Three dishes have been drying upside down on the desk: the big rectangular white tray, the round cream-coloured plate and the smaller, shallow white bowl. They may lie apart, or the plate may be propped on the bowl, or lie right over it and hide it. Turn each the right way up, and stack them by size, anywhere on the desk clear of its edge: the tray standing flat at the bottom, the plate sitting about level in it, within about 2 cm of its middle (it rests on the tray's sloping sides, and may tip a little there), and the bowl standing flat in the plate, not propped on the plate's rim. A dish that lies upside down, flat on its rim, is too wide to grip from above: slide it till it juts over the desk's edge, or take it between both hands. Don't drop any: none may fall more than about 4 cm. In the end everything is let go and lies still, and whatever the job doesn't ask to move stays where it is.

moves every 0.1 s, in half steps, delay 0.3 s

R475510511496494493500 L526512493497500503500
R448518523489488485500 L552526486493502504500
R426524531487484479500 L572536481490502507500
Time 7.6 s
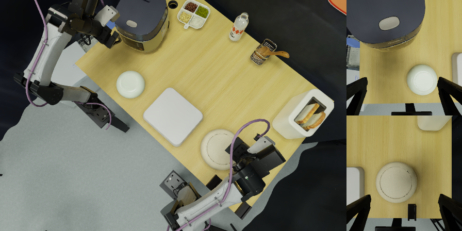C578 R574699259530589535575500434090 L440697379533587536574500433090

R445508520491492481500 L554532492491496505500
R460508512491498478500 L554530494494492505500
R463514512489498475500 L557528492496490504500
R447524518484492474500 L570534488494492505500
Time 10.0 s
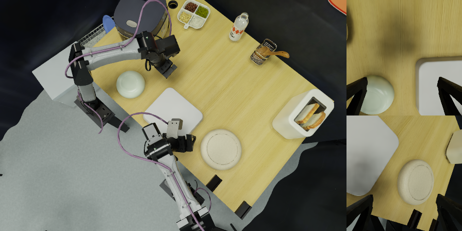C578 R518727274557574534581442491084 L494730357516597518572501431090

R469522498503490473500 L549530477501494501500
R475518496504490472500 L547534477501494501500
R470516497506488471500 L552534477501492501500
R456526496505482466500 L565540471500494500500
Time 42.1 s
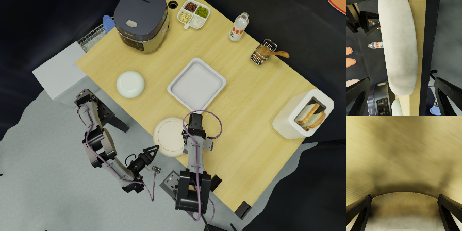C578 R529767273507600501477502403088 L485765266570526567480597484081

R493504493494500503500
R493504493494498503500
R492504494494498503500
R493504493494498503500
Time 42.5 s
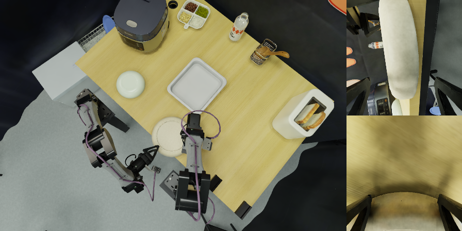C578 R528767273507600500477502403088 L485765266570526567480597484081

R493504493494498503500
R493504493494498503500
R493504493494498503500
R493504493494498503500
R493504493494498503500
R495504494494498503500
R495504494494500503500
R496504496
R496502498
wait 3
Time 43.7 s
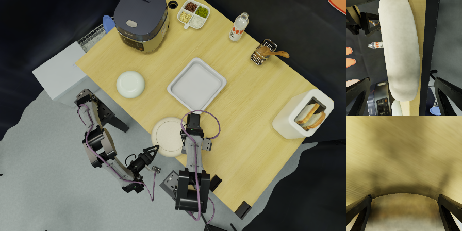C578 R527767273507600499477501403088 L485765266570526567480597484081

hold
hold
hold
hold
hold
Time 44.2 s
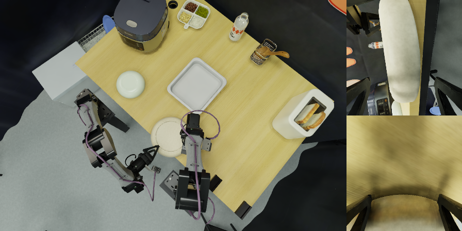C578 R527767272506600498477499403088 L485765266570526567480597484081

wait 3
R524482497500494497500 L505500506
R548462494500488497500 L511500512
R566446492500484494500 L516500515
R577436484502474490500 L520498520
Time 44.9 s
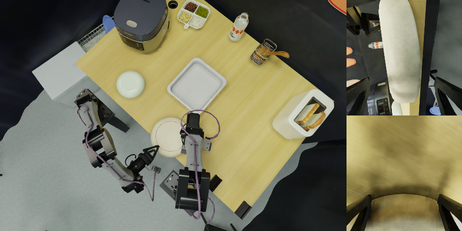C578 R527767272506600497477499403088 L485765266570526567480597484081

R576436474501462489500 L526492523
R568448471496460487500 L529484520
R567446470495454483500 L525450507495502491490
R565442471494448481500 L522418494489504488490
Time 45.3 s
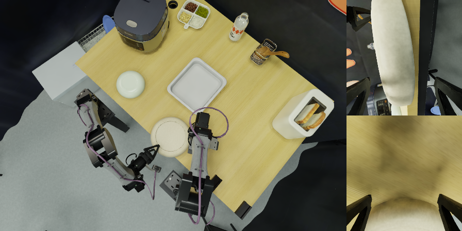C578 R535760272506600499482500402088 L486768268570526567478596485081

R561430472497444479500 L529382493487504485481
R558422475497444479500 L534362499488504484486
R547420477497442479500 L545356514489502485483
R542420478497442479500 L552358528494502484490
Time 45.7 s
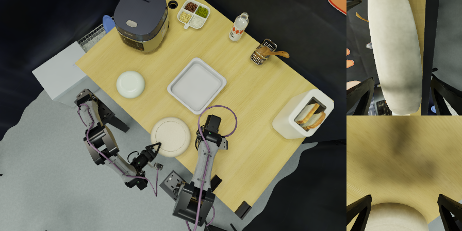C578 R544753269511599500501500400088 L488765269569528567477596483069

R542420475496442477500 L560364543499502487485
R545420473496444477500 L564368550502504487490
R550422472496444477500 L568378552505504490488
R553424469494444476500 L569386553506504489492
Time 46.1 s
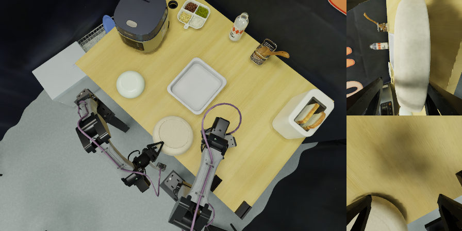C578 R550741267518598505526500403088 L493748270570530565481595476047

R550424469496444474500 L569400550505504488489
R547422471496442474500 L565412549505502488493
R534442481497456479500 L559426544505502488480
R523464490498470486500 L552438537502502487483
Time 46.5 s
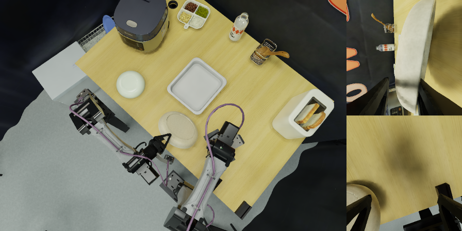C578 R557730263524597509549496413088 L502734279570530564481595477032

R512484495499484490500 L542446532499502487490
R511490498500492492500 L530460519496502490491
R511488501503496492500 L523466514495502491483
R513488502503498492500 L519470512493504493484
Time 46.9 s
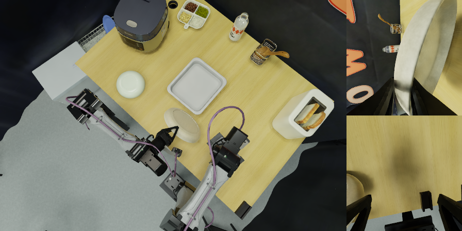C578 R561723260528595512564491423088 L510727286571526566481596481019

R513488502503498492500 L519472512492504494484
R513488502505498490500 L518476514492504494490
R515488502505498490500 L518478511490504495490
R515488502506498492500 L516480512490506495490
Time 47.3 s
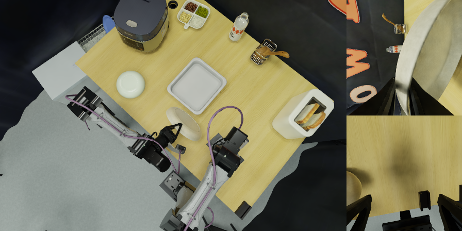C578 R560723260527595512565490425088 L514724289571524567483597483015

R515488502506500492500 L515480511490506495490
R514488504506500492500 L511482506490506495490
R514488504506500492500 L510484505490504495490
R514488504506500492500 L507484505490504495490
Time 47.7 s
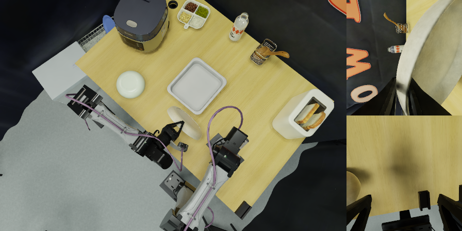C578 R560723260527595512566490425088 L516723291571523567483597484013

R514488504506500492500 L507484505489502494490
R514488504506500492500 L507484505489502494490
R514488504506500492500 L507484505489502494490
R513488502505500493500 L507484505489502494490
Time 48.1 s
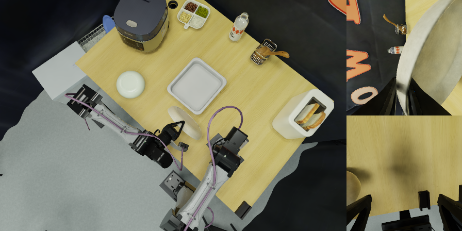C578 R560723260527595512566490426088 L516722291571524566482597484013

R510490502505500493500 L507484505489502494490
R508492503503500495500 L505484503490502492490
R505494503 L504486502493502493490
R505494503 L501488499496502493490
R505496503 L501488499496500493490
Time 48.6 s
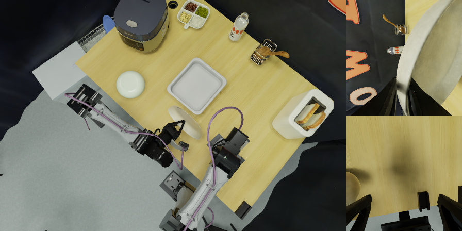C578 R561723259529595513566490425088 L517722292571525566482597483013

R505494503 L501488499496500493490
R505494503 L500488497496500493490
R505494503 L501488499496500493490
R505494503 L501488499496500493490
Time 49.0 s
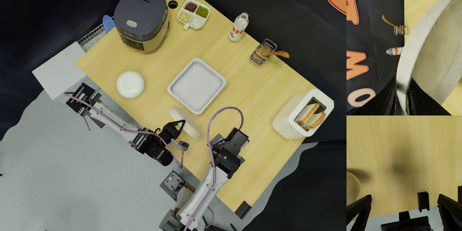C578 R561722259529595513566490425088 L517722292572526565482597482013

R505494503 L501488499496500493490
R505496503 L500488497497500494490
R504496502 L500488497497500494490
R501496501 L499488499497498494490
L500488500497498494490
L499488499497498494490
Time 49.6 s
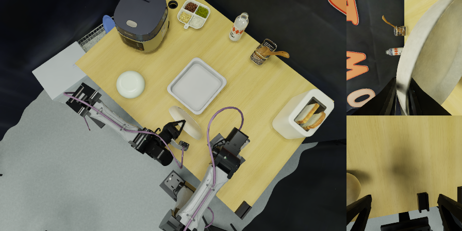C578 R561722260530595513566490425088 L517722292572526564482597481013

L499488499497498494490
L488460508484496491490
L476430516468494486490
L470422527456490483490
L471420537449484482490
L473440545447478483490
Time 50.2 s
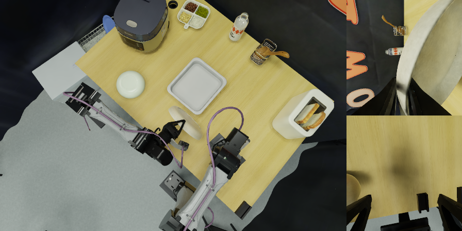C578 R562722260530594513566489425088 L516722292572528564482596478013

L475466547448476487490
L476488545451474490490
L479496543449472492490
L485496540451470490490
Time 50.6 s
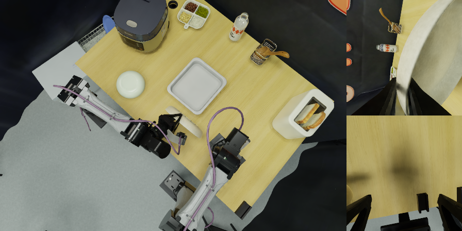C578 R562722260530594513566489425088 L513713297570540559489588454013

L491496538450470489490
L495498537450468489490
L497502535450468489490
L501506531451466487490
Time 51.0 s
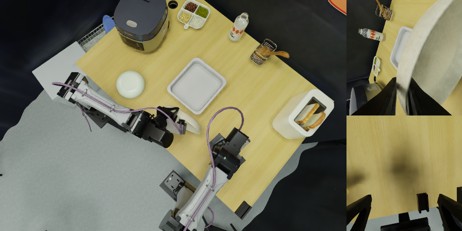C578 R562722260530594513566489425088 L510717304561555557495575434013

L504510529452466489490
L508512527452466489490
L513516526452466489490
L516522526455466489490
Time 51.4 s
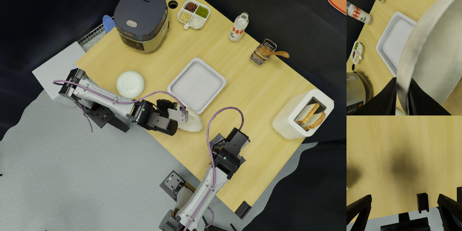C578 R562722260530594513566489425088 L508722311552568551507556418013

L517526522455468489490
L519528521455468489490
L520532520455468489490
L522534518457466488490
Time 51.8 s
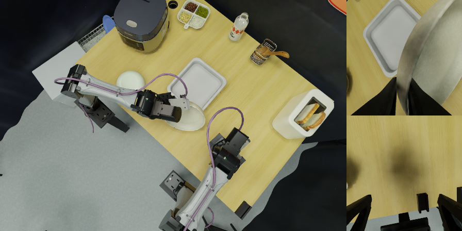C578 R562722260530594513566489425088 L508727316546578542523535409013

L520536517457466488490
L518536517458466486490
L518534517458466486490
L519528518458464484490
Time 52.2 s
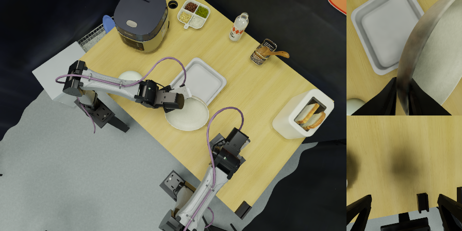C578 R562722260530594513566489425088 L509730320543585531540513409013

L522518518459464481490
L523514517460464479490
L525508518462462478490
L523504520463462477490
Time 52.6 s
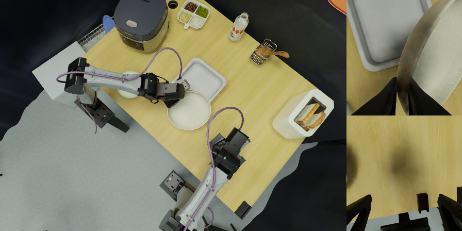C578 R562722260530594513566489425088 L508736324541589520556493417013

L526502523463462474490
L526502525463460474490
L528498528465460473490
L532496533466460471490
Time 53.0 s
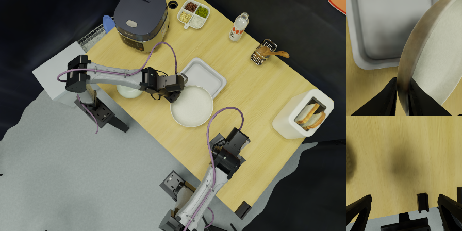C578 R562722260530594513566489425088 L509742328542590511570476433013

L535500536466460471490
L536506540466460471490
L537514545465460473490
L536524543469464474490
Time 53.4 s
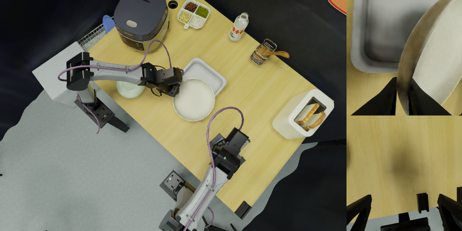C578 R562722260530594513566489425088 L509747333545589505580461455013

L535530539473470479490
L532534530478476482490
L530526521484482485490
L529520517489488485490
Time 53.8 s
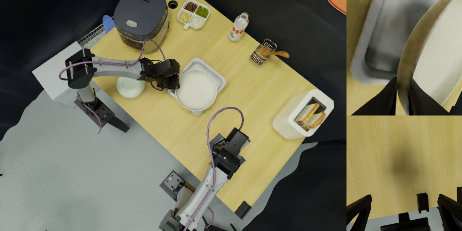C578 R562722260530594513566489425088 L510750340553585500583449480013

L526516514494490487490
L523518514495492488490
L519520515496494490490
L519520515498494491490
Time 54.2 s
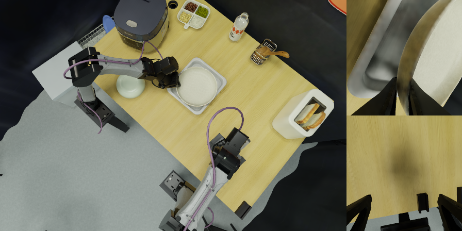C578 R562722260530594513566489425088 L511755343556583498583444493013

L518518514498496491490
L518518514498496491490
L516512509499498493490
L517510507500498494490
